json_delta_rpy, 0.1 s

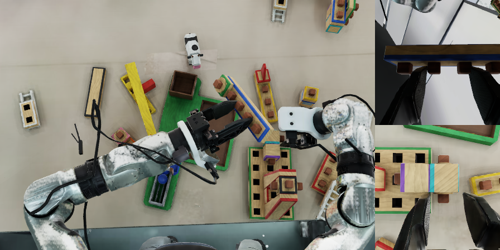R 326 -213 58, 2 52 -85, 100 -5 0, 37. L 316 -92 245, 41 -91 3, 81 35 -47, 45. Camera 78 5 928, 31 -1 -95, -2 -100 0

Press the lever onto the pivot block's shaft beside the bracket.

{"right": {"position": {"x": -0.3, "y": 1.0, "z": -0.7}}, "left": {"grip": 0.00}}
